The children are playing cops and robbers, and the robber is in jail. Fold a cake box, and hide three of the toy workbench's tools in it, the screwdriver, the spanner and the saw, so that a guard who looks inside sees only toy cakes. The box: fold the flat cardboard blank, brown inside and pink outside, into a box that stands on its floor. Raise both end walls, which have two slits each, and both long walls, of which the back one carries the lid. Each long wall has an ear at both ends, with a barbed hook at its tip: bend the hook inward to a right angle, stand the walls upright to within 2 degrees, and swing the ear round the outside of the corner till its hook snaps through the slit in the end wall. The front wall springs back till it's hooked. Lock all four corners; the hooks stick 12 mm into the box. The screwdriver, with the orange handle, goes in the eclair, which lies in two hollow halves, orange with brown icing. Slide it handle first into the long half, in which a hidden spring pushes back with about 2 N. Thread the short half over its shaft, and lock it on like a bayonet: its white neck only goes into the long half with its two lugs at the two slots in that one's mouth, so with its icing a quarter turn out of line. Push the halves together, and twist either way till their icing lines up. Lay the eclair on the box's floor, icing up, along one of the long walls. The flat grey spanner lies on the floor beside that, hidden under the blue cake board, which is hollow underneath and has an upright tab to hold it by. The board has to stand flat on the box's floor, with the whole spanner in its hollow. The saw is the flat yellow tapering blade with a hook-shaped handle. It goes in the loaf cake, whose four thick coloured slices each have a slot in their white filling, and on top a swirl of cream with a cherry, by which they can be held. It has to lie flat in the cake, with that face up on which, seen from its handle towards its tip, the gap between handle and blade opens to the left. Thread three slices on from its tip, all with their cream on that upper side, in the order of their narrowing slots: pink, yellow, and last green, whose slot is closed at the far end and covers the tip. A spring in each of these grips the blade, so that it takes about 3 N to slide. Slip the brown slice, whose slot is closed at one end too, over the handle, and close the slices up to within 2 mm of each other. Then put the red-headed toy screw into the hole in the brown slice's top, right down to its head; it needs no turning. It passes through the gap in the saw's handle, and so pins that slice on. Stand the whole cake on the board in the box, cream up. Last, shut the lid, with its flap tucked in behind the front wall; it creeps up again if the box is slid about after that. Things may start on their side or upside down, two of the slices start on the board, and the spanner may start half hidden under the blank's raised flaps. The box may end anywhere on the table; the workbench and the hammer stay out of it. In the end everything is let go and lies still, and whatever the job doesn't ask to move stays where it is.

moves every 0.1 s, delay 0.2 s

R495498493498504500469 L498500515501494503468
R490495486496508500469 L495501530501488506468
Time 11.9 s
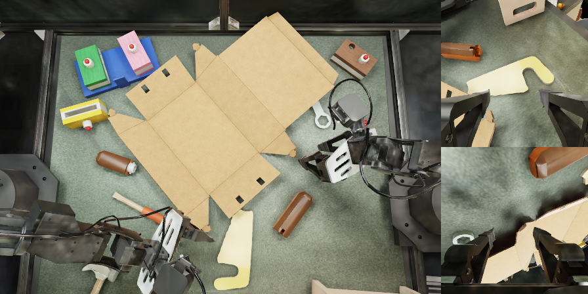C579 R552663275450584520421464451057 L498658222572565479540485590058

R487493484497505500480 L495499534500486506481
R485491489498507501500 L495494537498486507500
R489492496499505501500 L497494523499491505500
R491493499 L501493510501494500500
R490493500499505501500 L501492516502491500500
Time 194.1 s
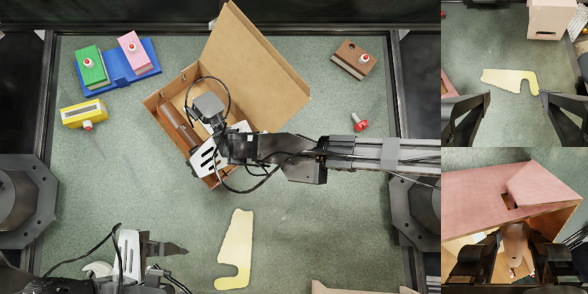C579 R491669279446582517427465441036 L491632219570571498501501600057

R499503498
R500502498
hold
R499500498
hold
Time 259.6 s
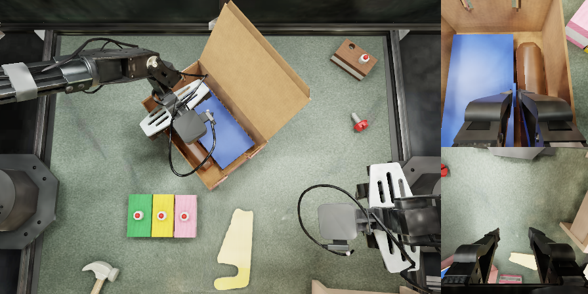C579 R566639245498600501508502400043 L490668284533585460578498562006

R475509478500497501500
R474510480
R470512481
R465513479
R475508484
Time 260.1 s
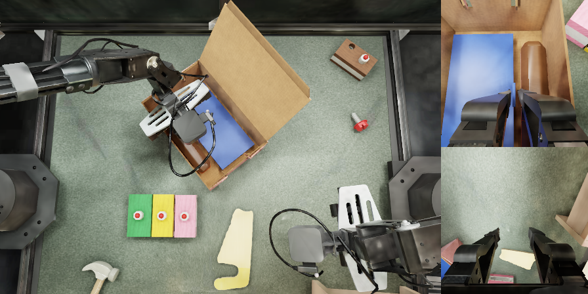C579 R555646236499600501510502401043 L490668284533586460578499562007

R475508484 L500490500
R471510483500500502500 L500483500
R465513480 L500475500
R475507485 L503477502
R475507484499500502500 L505469502
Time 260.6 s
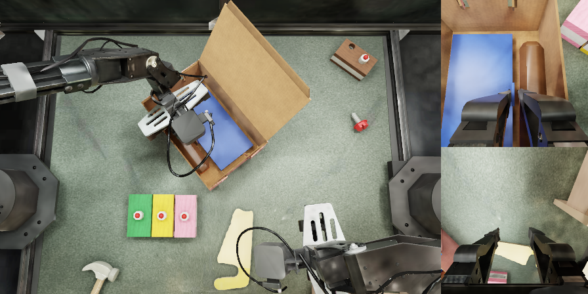C579 R543652229499600502510502401043 L489667283531586459579501562007

R471509482 L505461502
R465512479 L506452502501499497500
R476507484 L505464502501499497500
R475506483500501502500 L498470494502494498500
R471507481 L490475485502489500500
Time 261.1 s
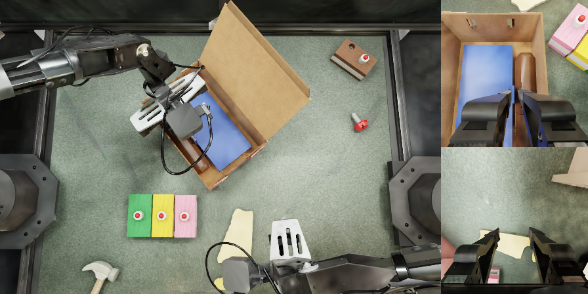C579 R532658223499600501510502400043 L488655283531586459578501562007

R466511478 L484474477502488500500
R476505484 L490482482502493500500
R475505484 L488489481502492500500
R471506481 L484493478502488501500
R466509478 L481494473502486501500
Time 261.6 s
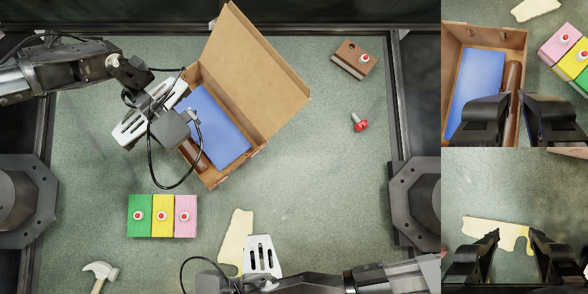C579 R521664217499600502508502400043 L482648277535587466568502573007

R477504482 L488495481501491500500
R475503483 L487499481501491500500
R470503480 L483502479501488501500
R466507478 L480503473502487501500
R476501482 L488502481502492500500
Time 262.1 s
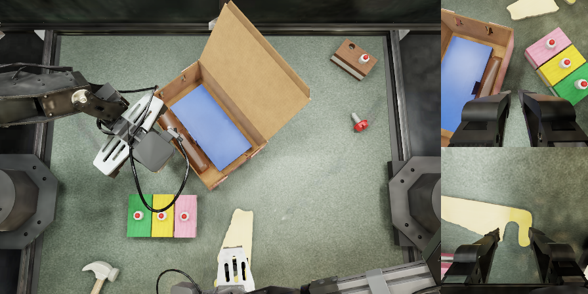C579 R510670210499600502508502400043 L474648268538589474553502585007

R487495489 L487505481502491501500
R493490494 L482509477501487502500
R495489495 L480509474502487501500
R497489496 L479510473502487501500
R497489496 L478512473502487502500
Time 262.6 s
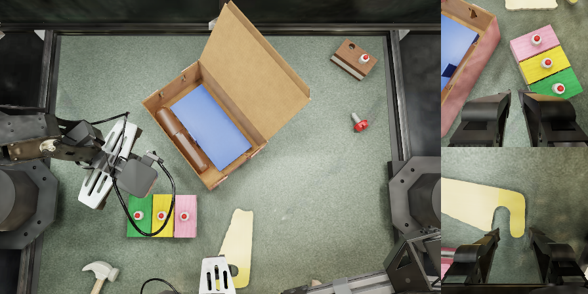C579 R505673207500600502508502400043 L466652257539590482536502593007

R497490496 L479513474502488502500
R497490497 L479512474503488501500
R498491498 L479513473503487501500
R498492499 L480512474503489501500
R499494499 L483518478503491501500
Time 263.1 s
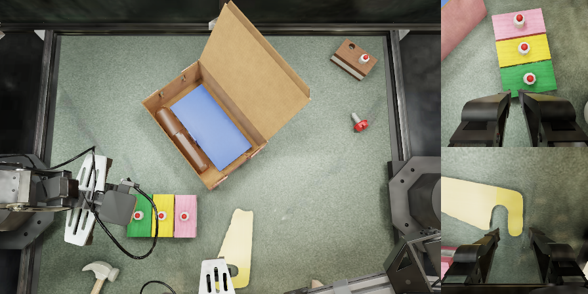C579 R504673206499600502508502400043 L456657246539592492514503599007

R499496499 L487522482503493501500
R499498500 L491520486503496501500
L496520492
L501519497
L503518499
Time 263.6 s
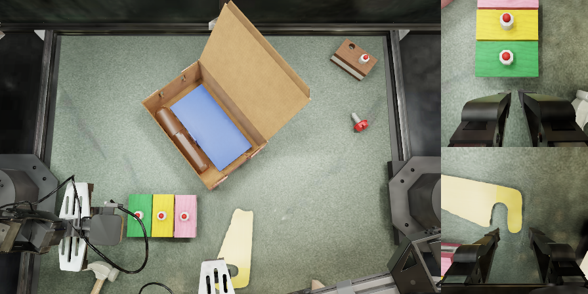C579 R504671205498600502508502400043 L449665238537593500499500600007

L503515499
L502513500
L502508499
L504507500
L506506500
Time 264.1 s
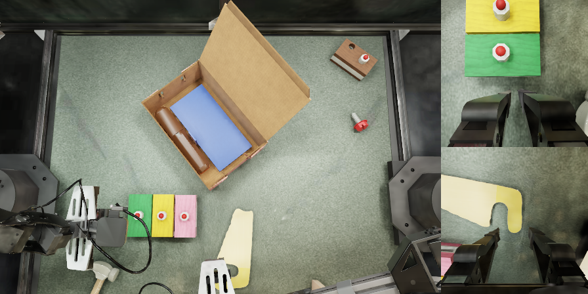C579 R504671205498600502508502400043 L449670237538593500501500600007

L508506500
L509506499
L509503499
L508501499
L507500499
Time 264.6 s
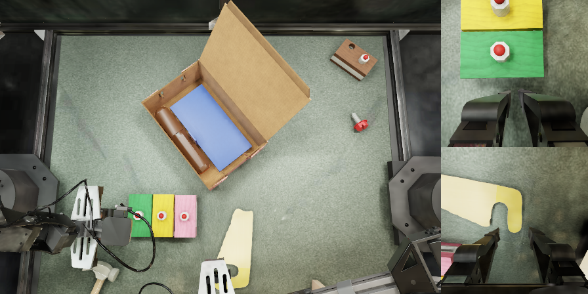C579 R504671205498600502508502400043 L450673238536593500501499600007

L507499498
L507499499
L507499499
L505499499
L504499499
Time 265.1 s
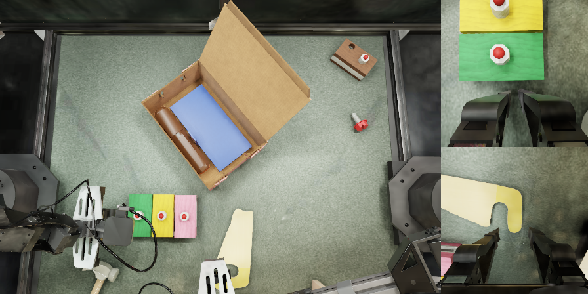C579 R504671205498600502508502400043 L451673238537593500501499600007

hold
hold
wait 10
R500505500
R500511500
R500512500
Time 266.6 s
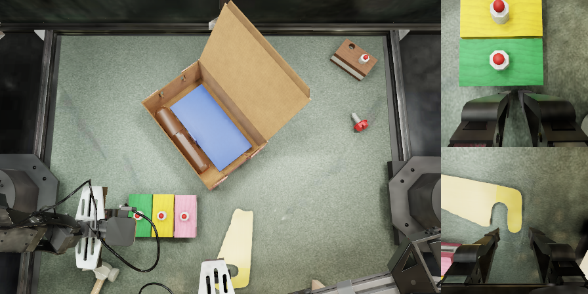C579 R504671205497600501508502400043 L452673237537593500501500600007

R502515501
R504517502
R506519501500501497500
R507522503501501496500
R507523504501500496500
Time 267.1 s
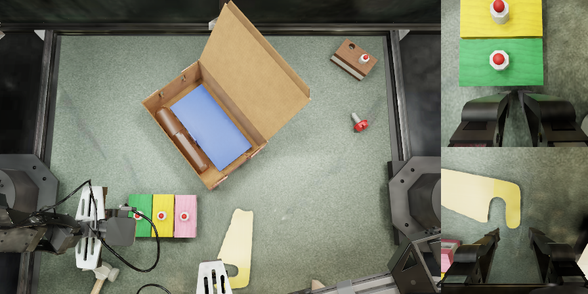C579 R502671205494600500508501400043 L452673237537593500501500600007

R507523503501500496500
R507519504501500496500
R507517504501500496500
R507515504501500496500
R508516504501500496500
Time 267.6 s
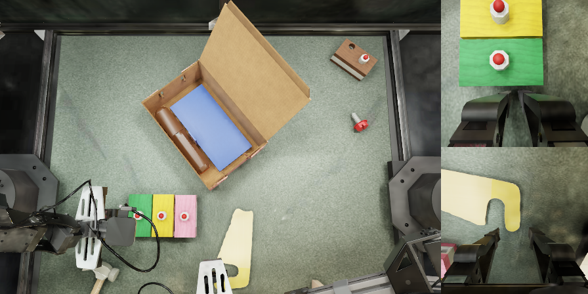C579 R502674204494600500508500400043 L452673237537593500501500600007

R508516503501500496500
R507515503501500496500
R505512503
R503507503
R501503502
R501503502
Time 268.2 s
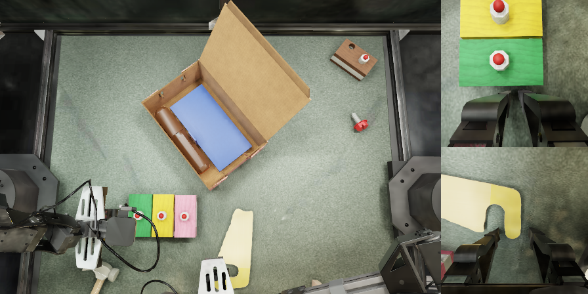C579 R503677205497600500508501400043 L452673237537593500501500600007

R502503501
R502503502
R501503502
R501503502
R501503502
R502503501
R502503501
R501503502
R501503502501500500460 L500500500500499500535
R502503501500500499460 L500500500500499500535
R502503501500500499472 L499500500500500500522
R502502502501500499477 L499501500500500500505
R502503502501500499477
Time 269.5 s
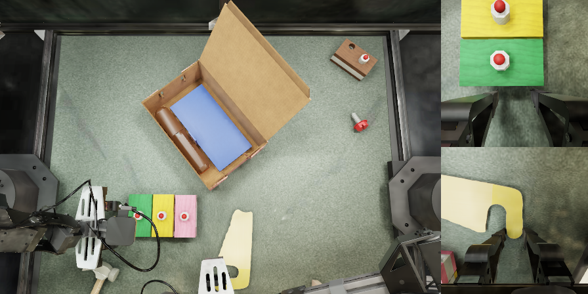C579 R503677205497600500508501400024 L452673237537593500500500600039

R502503501501500499477
R501502501
R501503502
R501503501
R501502501
R501502502
R500491502
R499480503500501500490
R512480513500495500490
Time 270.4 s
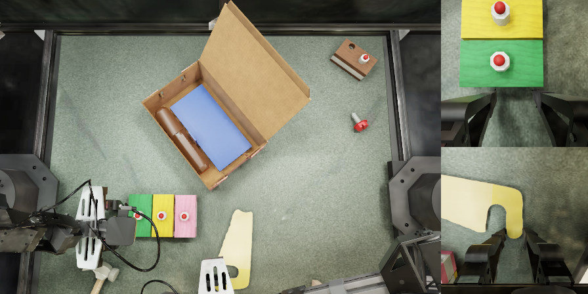C579 R503677205497600500508501400024 L452673237538593500500500600042

R518478520499489502490
R518477522499488503490
R520475521498487504490
R524475519498484505490
R519478514498486505490
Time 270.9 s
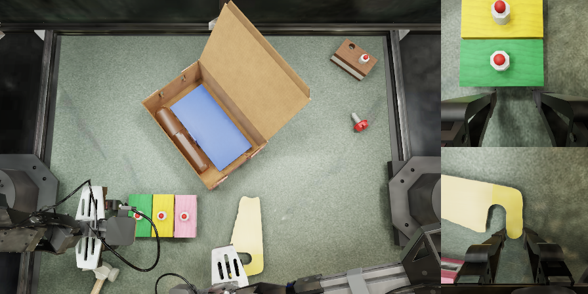C579 R512675212502600502521502402024 L452673237538593500500500600042

R519480513498485505490
R523483514498482504490
R525483514498479504490
R524484514498479504490
R521487512498479504490
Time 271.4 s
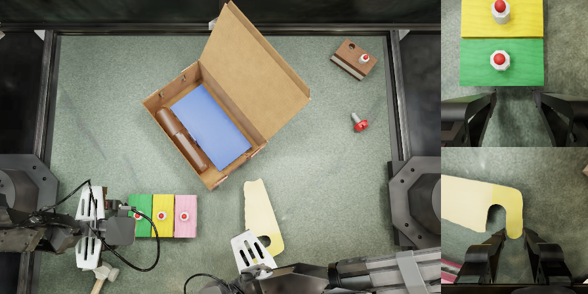C579 R526671221501600501551501414024 L452673237538593500500500600042

R520488510499479503490
R517490509499479503490
R516490507499478503490
R512491507498478503490
R510491506498479503490
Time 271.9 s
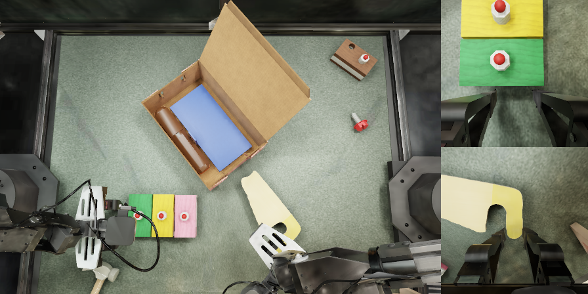C579 R536670226500600501576500435024 L452673237538593500500500600042

R507492505499480503490
R505492503499480503490
R502492502499479502490
R498491501498479502490
R495492501499479502490
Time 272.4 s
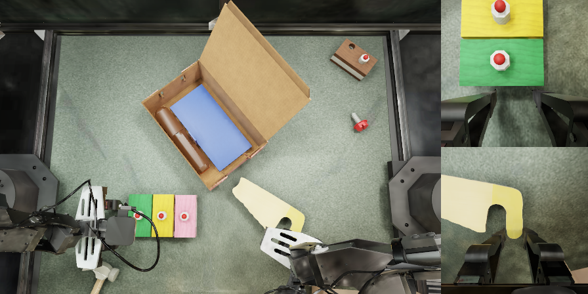C579 R542669228500600500594500465024 L452673237538593500500500600042

R493491501499479502490
R492492502499479502490
R490492504498480502490
R485495508498483503490
R483499510499486503490
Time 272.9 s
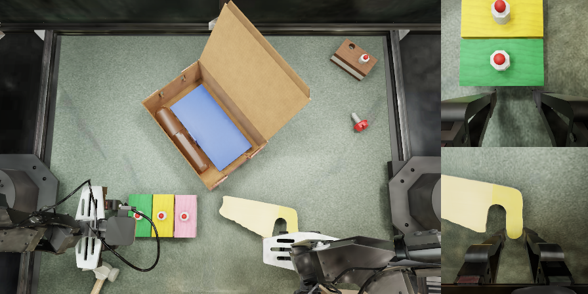C579 R542669230501600499600499500024 L452673237538593500500500600042

R483502510499489503490
R485502508499492502490
R487503504499495502490
R489504502499496502490
R490504501499497502490
